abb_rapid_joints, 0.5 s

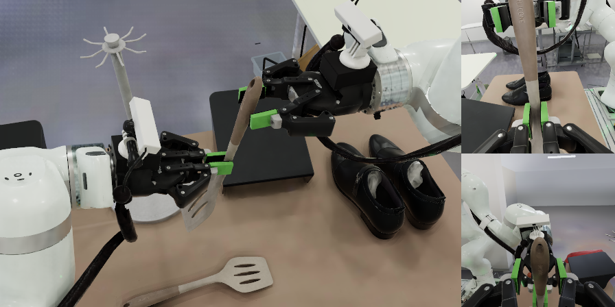R joints 108 -67 -60 -138 37 157 -88, 400 -30 447, -8 100 2, 100 8 0, 48. L joints -7 -25 -16 -141 -96 117 115, 398 13 342, 9 -97 -23, -100 -9 0, 14. Camera -10 93 857, 63 -14 -76, -22 -97 0
T_ROB_R: MoveAbsJ [107.8,-67.1,-59.9,-137.7,37.2,157.3,-87.7], vmax, fine, tool0;
T_ROB_R: g_MoveTo 47.5;
T_ROB_L: MoveAbsJ [-7.1,-24.7,-16.3,-140.9,-96.4,117.1,115.0], vmax, fine, tool0;
T_ROB_L: g_MoveTo 14.3;

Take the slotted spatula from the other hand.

T_ROB_R: MoveAbsJ [108.2,-66.9,-60.3,-137.2,37.2,157.1,-87.9], vmax, fine, tool0;
T_ROB_R: g_MoveTo 3.3;
T_ROB_L: g_MoveTo 0.1;
